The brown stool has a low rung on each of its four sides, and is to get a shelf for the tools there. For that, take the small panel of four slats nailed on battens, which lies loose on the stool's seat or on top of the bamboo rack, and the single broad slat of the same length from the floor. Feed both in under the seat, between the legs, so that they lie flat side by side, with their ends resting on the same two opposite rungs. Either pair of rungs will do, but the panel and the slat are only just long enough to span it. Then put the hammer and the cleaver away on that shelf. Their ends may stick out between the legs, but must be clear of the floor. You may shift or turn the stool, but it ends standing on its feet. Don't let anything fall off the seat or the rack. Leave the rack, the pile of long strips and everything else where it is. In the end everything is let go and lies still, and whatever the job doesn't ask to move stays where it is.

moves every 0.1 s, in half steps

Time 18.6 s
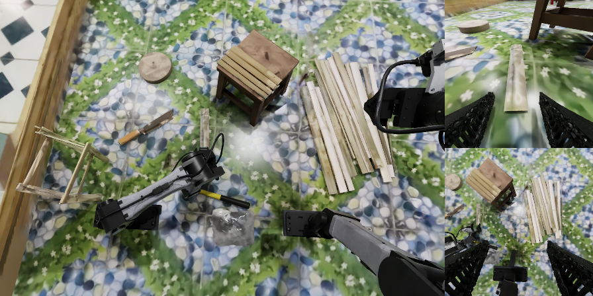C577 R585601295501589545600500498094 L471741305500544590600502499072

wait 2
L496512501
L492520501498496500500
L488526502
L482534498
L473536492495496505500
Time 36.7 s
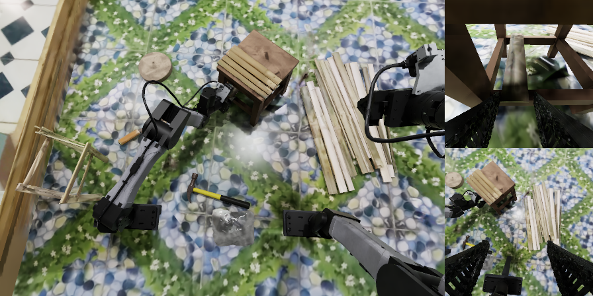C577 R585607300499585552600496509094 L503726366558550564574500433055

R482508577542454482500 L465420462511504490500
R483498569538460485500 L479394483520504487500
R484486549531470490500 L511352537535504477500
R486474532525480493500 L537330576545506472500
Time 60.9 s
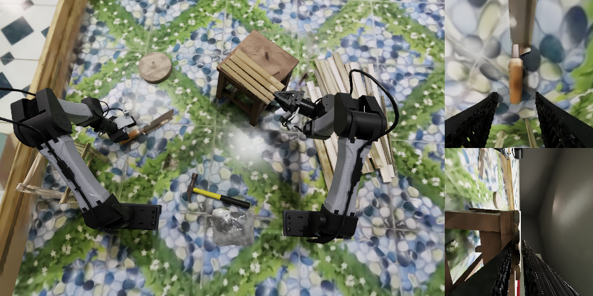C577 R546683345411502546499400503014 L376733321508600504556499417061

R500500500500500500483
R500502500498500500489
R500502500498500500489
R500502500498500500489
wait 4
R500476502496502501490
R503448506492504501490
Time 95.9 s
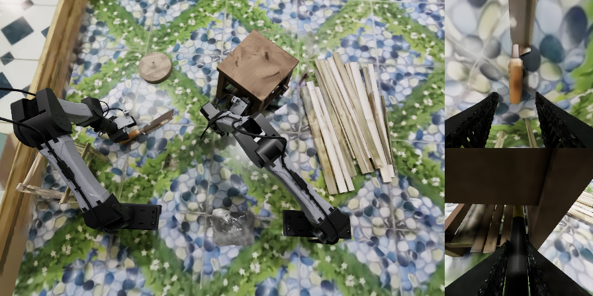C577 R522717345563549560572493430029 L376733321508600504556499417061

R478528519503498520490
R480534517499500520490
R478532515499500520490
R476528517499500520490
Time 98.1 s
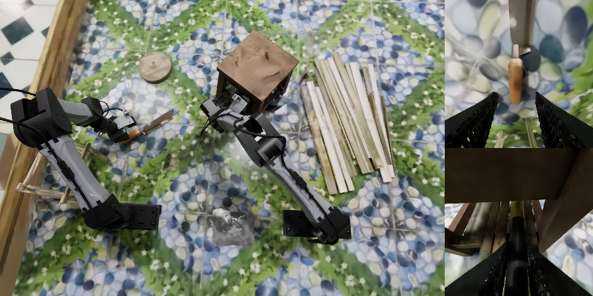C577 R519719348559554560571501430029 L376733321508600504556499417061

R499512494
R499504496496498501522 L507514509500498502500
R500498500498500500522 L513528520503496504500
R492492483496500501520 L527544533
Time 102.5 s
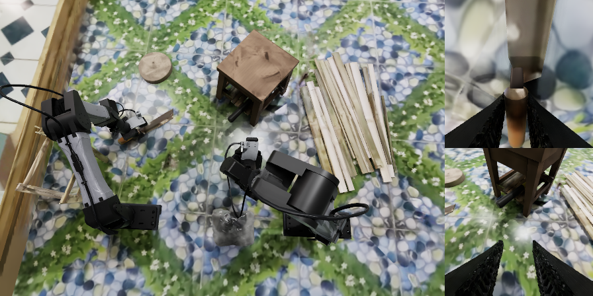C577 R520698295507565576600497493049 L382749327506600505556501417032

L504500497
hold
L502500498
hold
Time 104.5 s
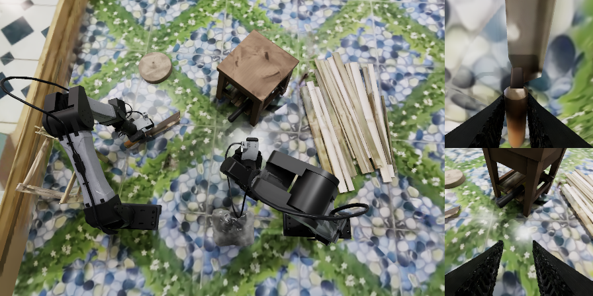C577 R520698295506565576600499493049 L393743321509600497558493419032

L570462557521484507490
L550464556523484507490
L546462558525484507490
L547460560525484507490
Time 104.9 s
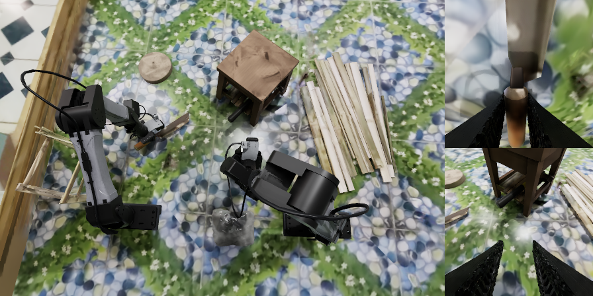C577 R520698295506565576600499493049 L406745318508600495562491422032

L552462555525484507490
L562466554525488507490
L560474552527488504490
L555482549525488503490
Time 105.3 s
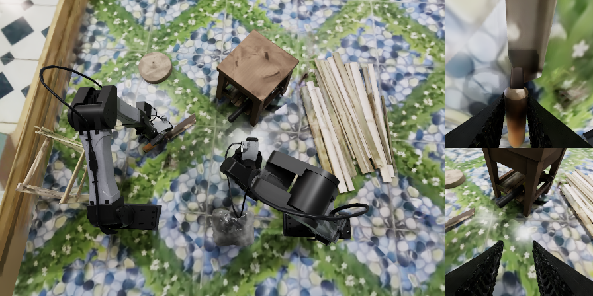C577 R520698295506565576600499493049 L416745317506600495565492424032

L533492552525490503490
L515500554522492501490
L501508552522494501490
L496516547518496502490
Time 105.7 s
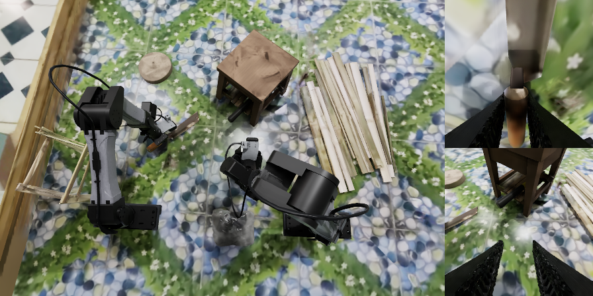C577 R520698295506565576600499493049 L419747318506600498566494425032

L498514543518496502490
L497512539516496502490
L499506534514496502490
L497504535514496502490
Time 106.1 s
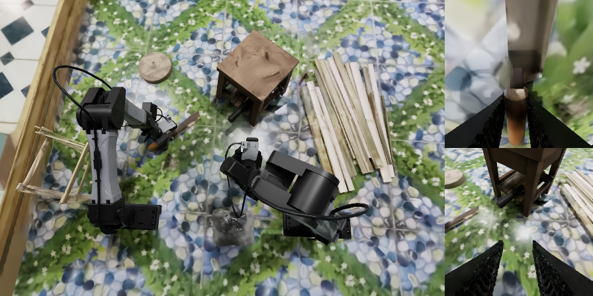C577 R520698295506565576600499493049 L420748319507600500566495425032

L496502533512496502490
L496500533512496502490
L496500533512498502534
L496498531512496502534
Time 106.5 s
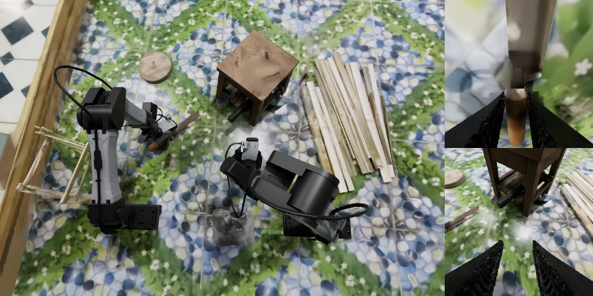C577 R520698295506565576600499493049 L420749320507600500566496425036

L496498529512496502528
L497498521510498503500
L498498512506500503500
L497500505
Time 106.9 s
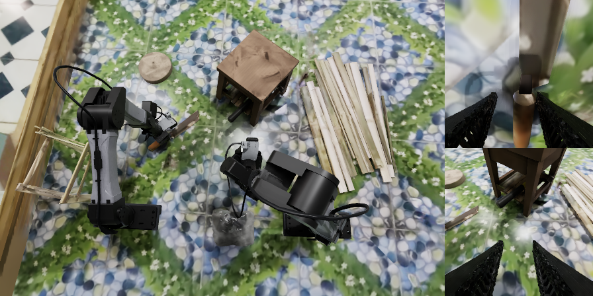C577 R520698295506565576600499493049 L419749323506600505567500426064

hold
L499478510509502495500
L505458524518502485500
L507444519529504474500
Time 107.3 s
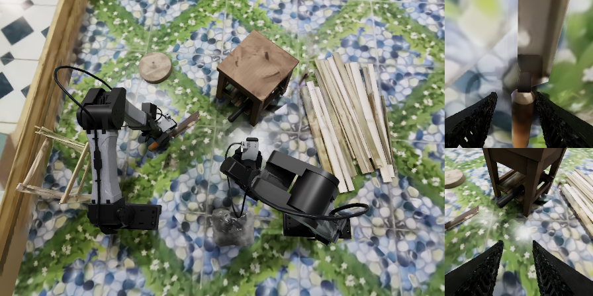C577 R520698295506565576600499493049 L419749321507600507568500426064

L507428533540506464500
L506426542547508459500
L508434543551510457500
L514446528549514457500
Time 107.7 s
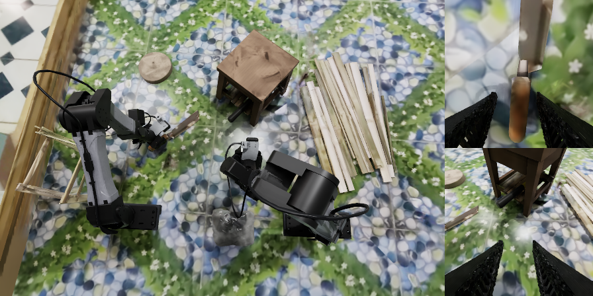C577 R520698295506565576600499493049 L417744319522595520570499429064

L518452516546514455500
L517450518546514455500
L517452518547514457500
L516458514547514457500
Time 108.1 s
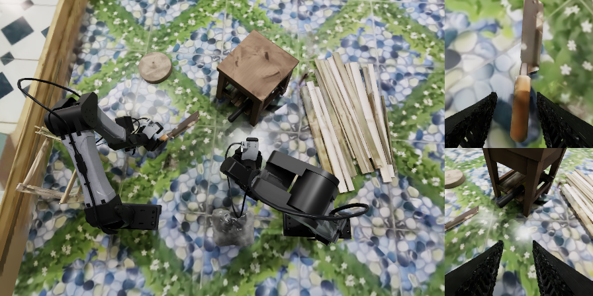C577 R520698295506565576600499493049 L415740320537585537571499430064

L517466506545514458500
L518474498543514458500
L516474498543514458500
L516478500541514462500
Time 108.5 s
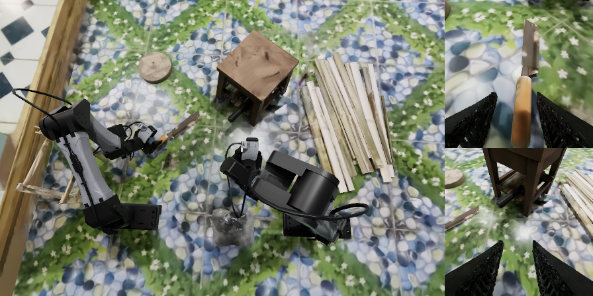C577 R520698295506565576600499493049 L414740319550571549572497430064

L517482504538512467500
L515484508534512471500
L515480508531512476500
L515478508526512482500
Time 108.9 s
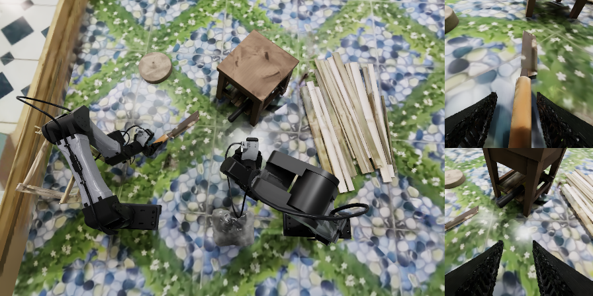C577 R520698295506565576600499493049 L414741319557560556571496430064

L515476506520512487500
L515478504517512492500
L514480502515510492500
L514482502513510492500
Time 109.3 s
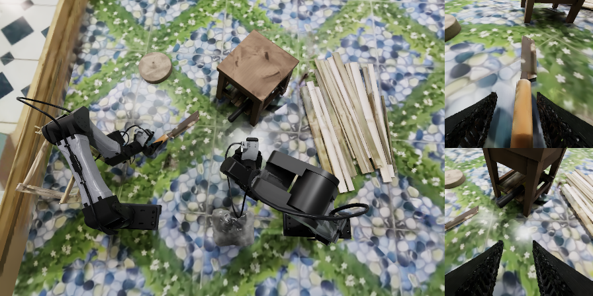C577 R520698295506565576600499493049 L414740319560556557570498429064

L512484500511508492500
L508490499507506495500
L504494499
hold
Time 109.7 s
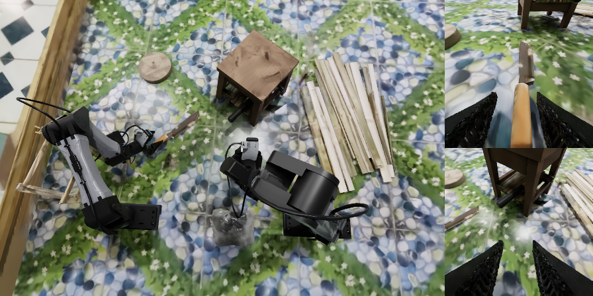C577 R520698295506565576600499493049 L416738319563552558568499426064

hold
hold
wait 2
L498514488498502498500
L499524478
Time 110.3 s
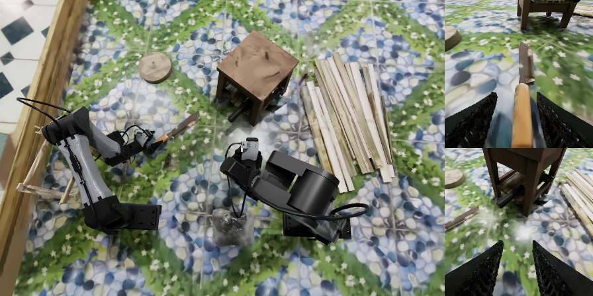C577 R520698295506565576600499493049 L416738320563552558567500426064

L500530472495504497500
L504524471495506495500
L504520481495506497500
L504518485495504497500
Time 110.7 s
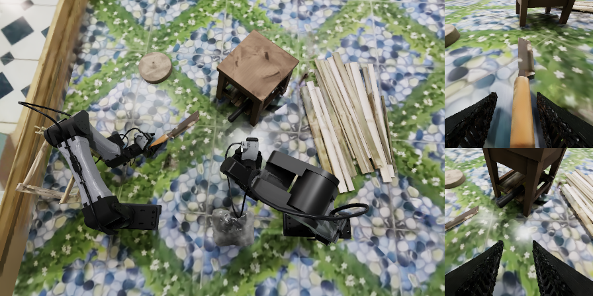C577 R520698295506565576600499493049 L414742318564551558566502425064

L506520485495502497500
L508522483493502495500
L504522485494502497500
L503520490495502497500
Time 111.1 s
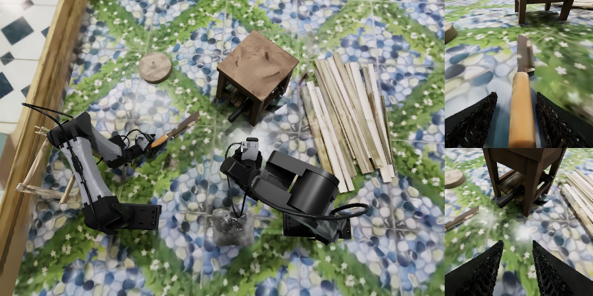C577 R520698295506565576600499493049 L414745317564551558566504425064

L503514490494502497500
L506510487491500495500
L508506485491500495500
L508504487491500495500
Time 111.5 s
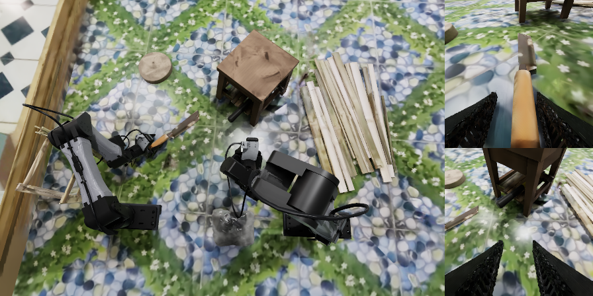C577 R520698295506565576600499493049 L413746318564551558565505424064

L508504485491500495500
L508504487491500495500
L508504487491500495500
L507504489493500495460
L505502491495500497460
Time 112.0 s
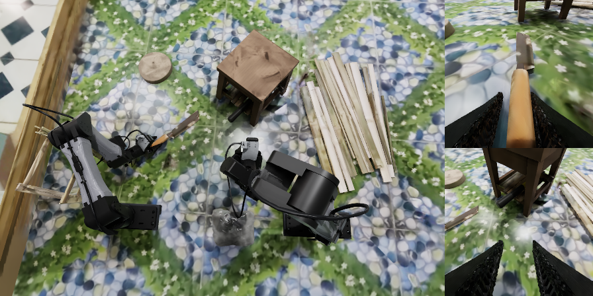C577 R520698295506565576600499493049 L414746317564551557565502424046

L503500494498500498460
L502500498498500500469
L500500500500500500469
L500500500500500500469
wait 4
L500472500498500498490
L500446500
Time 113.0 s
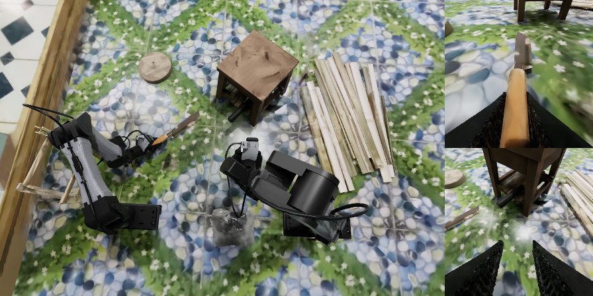C577 R520698295506565576600499493049 L415746315565551556565499424032

L495402507500498502490
L480364531509498509490
L484340557520496513490
L483374565524498513490
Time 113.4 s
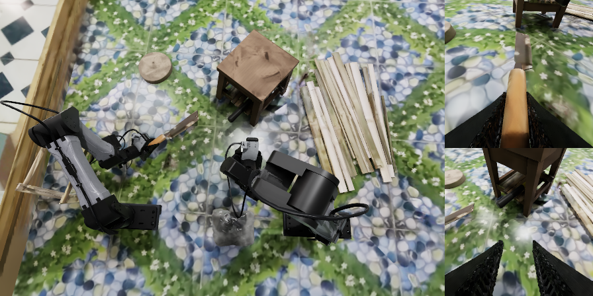C577 R520698295506565576600499493049 L415731312563556554567496426032

L504380556519494509490
L544392544515492508490
L576380542513490508490
L584388551519490505490
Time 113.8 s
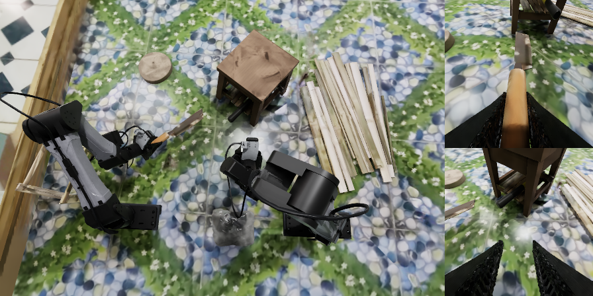C577 R520698295506565576600499493049 L426720310562560550567494426032

L569402563523486503490
L554410569525480503490
L526418575529480502490
L528420571531482502490
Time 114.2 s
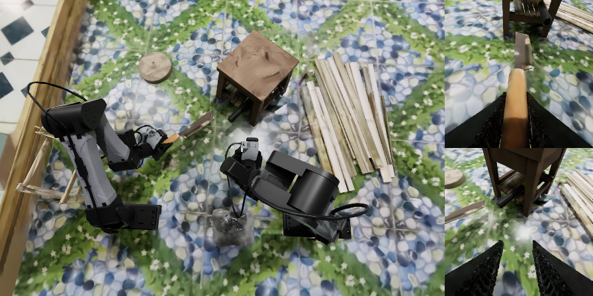C577 R520698295506565576600499493049 L436717308560564548568490428032

L537424568530484500490
L551426560528486500490
L560422558530488498490
L553422565534486497490
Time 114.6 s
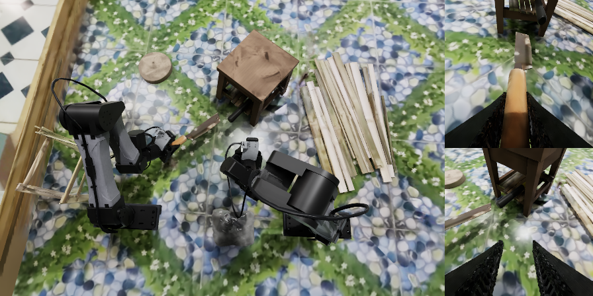C577 R520698295506565576600499493049 L445716305558567546570488429032

L545420575538484495490
L537420580540484495490
L525420581539484493490
L523422578539486493490
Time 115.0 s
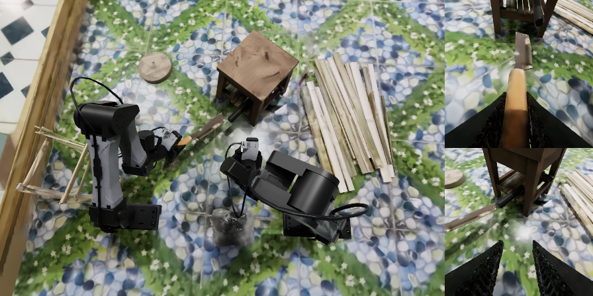C577 R520698295506565576600499493049 L451716305556569546572488432032

L522422576539488493490
L526422573539490493490
L530422571539492493490
L530422571539492491490
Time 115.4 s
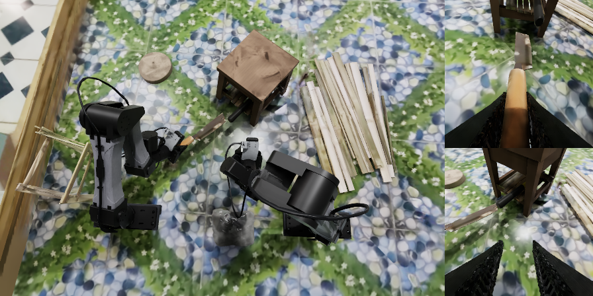C577 R520698295506565576600499493049 L453716304555570546573488433032

L528420573539492491490
L528418573541492490490
L524418575541492490490
L520418576543492490490
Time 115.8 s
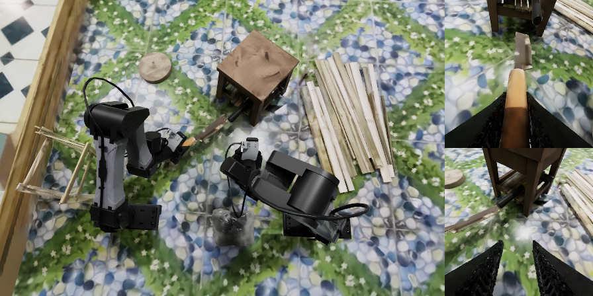C577 R520698295506565576600499493049 L455716303554571545573487433032

L517416578543492488490
L515416579543492488490
L516418576543492488490
L516418576543492490490
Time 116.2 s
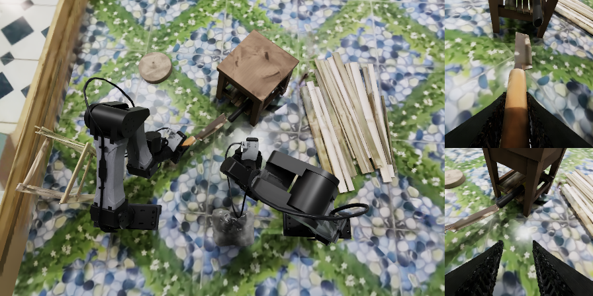C577 R520698295506565576600499493049 L455716304554570547574487433032

L516420574541494490490
L515428565537496491490
L511444549529498492490
L506464531522498495490
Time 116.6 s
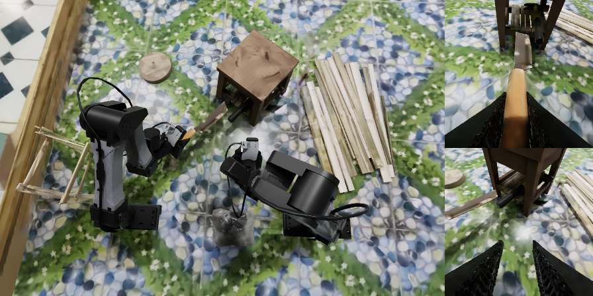C577 R520698295506565576600499493049 L456709310554563555575493434032

L505476522516500496490
L504480518514500496490
L504486514510500497490
L501492508506500499490
